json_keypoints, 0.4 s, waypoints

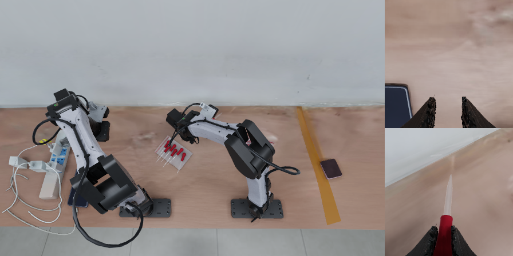R 349 -45 100, 62 -54 -57, -62 -78 6, 14. L 227 370 179, 17 0 -99, 0 -100 0, 25. Camera -105 28 859, 48 1 -88, 1 -100 -1
{"right": {"points": [274.0, 19.8, 167.9, 359.4, -31.3, 98.7, 338.2, -58.1, 100.8]}, "left": {"points": [207.0, 370.8, 297.5, 227.3, 347.9, 179.3, 227.3, 393.1, 179.2]}}

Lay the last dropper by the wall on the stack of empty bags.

{"right": {"points": [149.1, 112.3, 176.8, 233.6, 82.2, 96.4, 225.0, 64.2, 96.7]}, "left": {"points": [207.0, 370.6, 297.3, 227.2, 348.2, 179.1, 227.1, 392.4, 179.0]}}
